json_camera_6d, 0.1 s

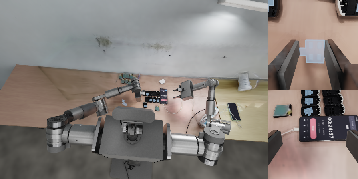R 347 41 1224, -65 30 70, 12 -87 48, 62. L 48 75 1312, 15 47 87, 9 87 -49, 23. Camera 1236, 1 -48 -88
{"right": {"position": [0.347, 0.041, 1.224], "rotation": [-0.751, -0.400, -0.526, 0.122, -0.867, 0.484], "gripper": 0.062}, "left": {"position": [0.048, 0.075, 1.312], "rotation": [0.985, -0.150, -0.084, 0.091, 0.867, -0.489], "gripper": 0.023}}

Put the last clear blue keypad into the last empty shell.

{"right": {"position": [0.347, 0.041, 1.224], "rotation": [-0.751, -0.400, -0.525, 0.122, -0.866, 0.485], "gripper": 0.061}, "left": {"position": [0.087, 0.079, 1.319], "rotation": [0.982, -0.046, -0.184, -0.049, 0.876, -0.481], "gripper": 0.018}}
